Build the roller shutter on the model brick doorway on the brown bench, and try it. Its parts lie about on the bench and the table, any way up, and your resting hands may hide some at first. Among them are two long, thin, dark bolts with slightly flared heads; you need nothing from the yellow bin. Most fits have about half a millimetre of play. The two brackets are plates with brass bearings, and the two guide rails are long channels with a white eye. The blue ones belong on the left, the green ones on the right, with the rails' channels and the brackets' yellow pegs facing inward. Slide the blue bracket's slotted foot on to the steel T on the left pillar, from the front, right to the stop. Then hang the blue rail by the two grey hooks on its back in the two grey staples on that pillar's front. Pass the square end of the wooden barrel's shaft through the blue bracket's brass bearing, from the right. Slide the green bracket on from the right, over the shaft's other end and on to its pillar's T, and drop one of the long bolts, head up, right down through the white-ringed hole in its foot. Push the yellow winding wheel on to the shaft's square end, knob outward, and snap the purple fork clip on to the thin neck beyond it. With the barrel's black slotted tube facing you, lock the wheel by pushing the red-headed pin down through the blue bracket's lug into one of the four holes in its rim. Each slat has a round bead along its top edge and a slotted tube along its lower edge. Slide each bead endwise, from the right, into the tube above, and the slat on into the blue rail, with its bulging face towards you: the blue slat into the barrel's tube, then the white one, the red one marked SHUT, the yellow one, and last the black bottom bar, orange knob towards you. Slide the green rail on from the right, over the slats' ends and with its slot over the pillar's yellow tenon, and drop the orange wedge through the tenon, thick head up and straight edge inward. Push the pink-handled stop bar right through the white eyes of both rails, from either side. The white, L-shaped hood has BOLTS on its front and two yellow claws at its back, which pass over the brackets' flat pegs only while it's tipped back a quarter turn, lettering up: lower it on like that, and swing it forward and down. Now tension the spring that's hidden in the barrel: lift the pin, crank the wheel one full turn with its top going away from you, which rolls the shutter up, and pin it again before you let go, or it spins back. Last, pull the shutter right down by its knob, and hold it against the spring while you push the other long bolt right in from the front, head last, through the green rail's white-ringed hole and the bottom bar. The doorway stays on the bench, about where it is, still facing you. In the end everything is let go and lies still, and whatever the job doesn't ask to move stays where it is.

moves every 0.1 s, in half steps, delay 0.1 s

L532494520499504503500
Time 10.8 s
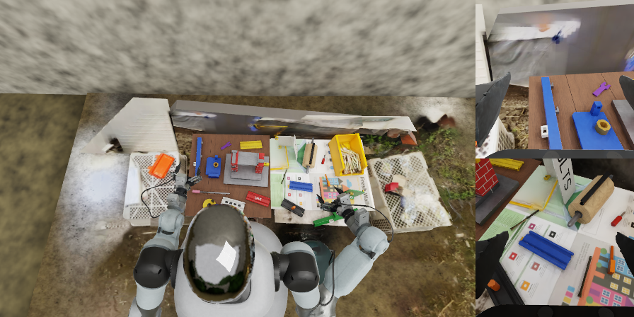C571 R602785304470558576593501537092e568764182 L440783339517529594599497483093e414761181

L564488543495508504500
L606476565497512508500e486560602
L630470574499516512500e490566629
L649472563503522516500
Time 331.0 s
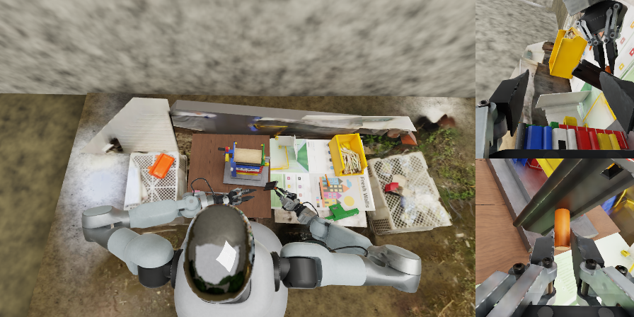C571 R548814314441536572557455569014e630712222 L519779299596515523492595471063e367735261

R498496523469526541490
R499496522469526543490
R503500521469526543490
R508502521469524543490
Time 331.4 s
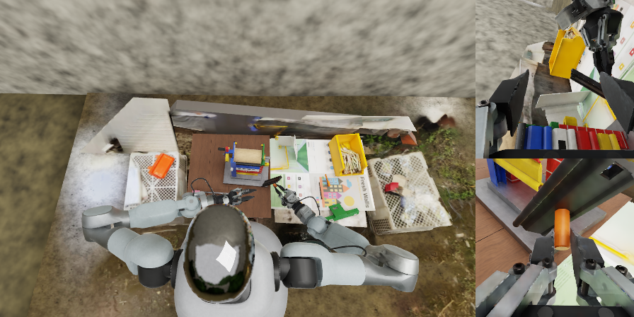C571 R547814317444537574577489563014e629714222 L519779299596515523492595471063e367735261

R507502519471524542490e493520486
R509502520471524542490e493522481
R509510515470524545490
R512512516472522544490
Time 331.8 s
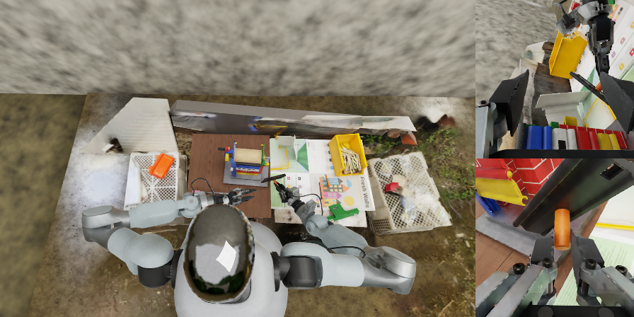C571 R549815320446537576584534543014e628718220 L519779299596515523492595471063e367735261

R508518512473522546490
R508520512473522546490
R502526508471520547490
R501528511473522546490
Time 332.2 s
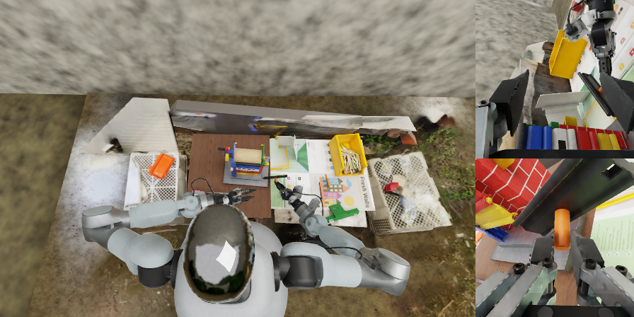C571 R549819322446535577571568519014e626724218 L519779299596515523492595471063e367735261

R485522511481516535490
R473516508489510523490e479544483
R472506511493506514490e482532486
R477502508495504509490
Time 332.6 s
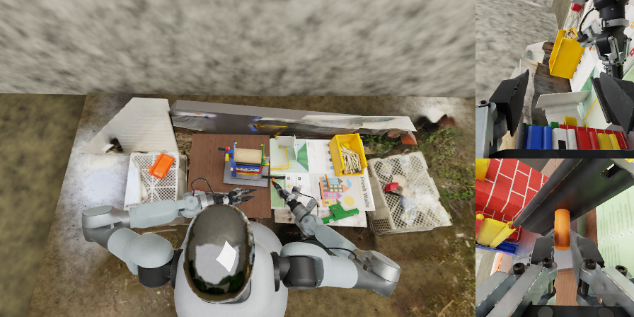C571 R546823323446533577555583504014e622731216 L519779299596515523492595471063e367735261

R489500505
R495496504
R500494504
R500494504
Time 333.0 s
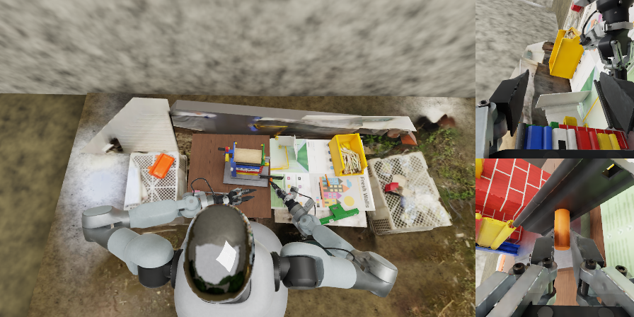C571 R544824324446533577552585501014e621733215 L519779299596515523492595471063e367735261

R500494504
R500496504
R500496504
R500496504
R500496504
R500496504
R499496503
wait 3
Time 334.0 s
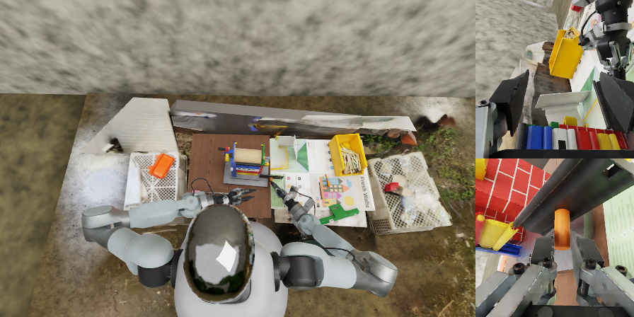C571 R543823324446532578552585501014e621734215 L519779299596515523492595471063e367735261

hold
R495502503
R487502506
R488500503
R488500499
R486502498
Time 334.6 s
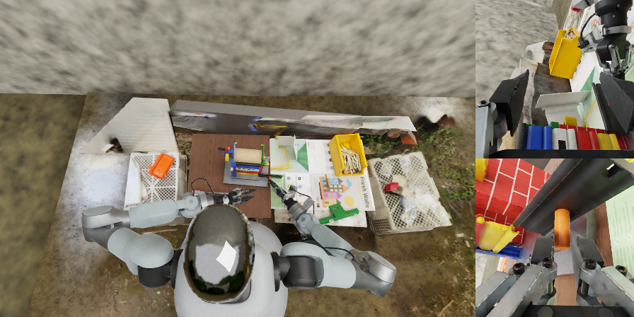C571 R542823325446532578552585501014e621734216 L519779299596515523492595471063e367735261

R484502499
R486500498
R490500498
R488500499
